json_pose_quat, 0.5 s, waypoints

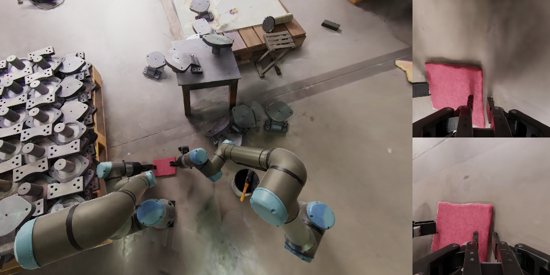R 273 324 24, 10 52 -85, 24 -84 -49, 23. L 254 461 21, 26 -46 -85, -4 87 -49, 23. Camera -25 115 1107, 41 2 -91, 2 -100 -2
{"right": {"position": [0.273, 0.324, 0.024], "rotation": [0.264, -0.955, -0.106, -0.080], "gripper": 0.023}, "left": {"position": [0.254, 0.461, 0.021], "rotation": [0.124, -0.054, 0.959, -0.248], "gripper": 0.023}}

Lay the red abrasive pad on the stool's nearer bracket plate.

{"right": {"position": [0.273, 0.324, 0.020], "rotation": [0.263, -0.956, -0.106, -0.081]}, "left": {"position": [0.252, 0.461, 0.019], "rotation": [0.122, -0.053, 0.960, -0.248]}}
